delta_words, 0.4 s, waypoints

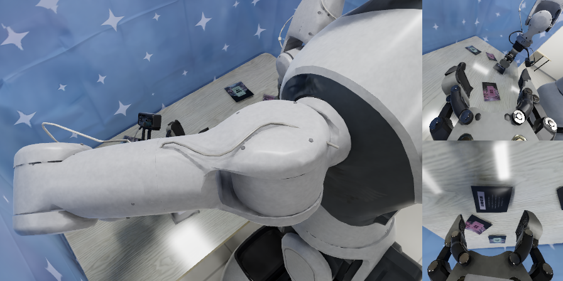R 228 775 639, 0 100 0, -89 0 -46, 104. L -45 654 512, 59 0 80, 70 -50 -51, 93. Camera 833, 0 81 59, 100 0 0

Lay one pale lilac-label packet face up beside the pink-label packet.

R left 1 down 47 away 4 cw 1 open 1 L right 0 close 1
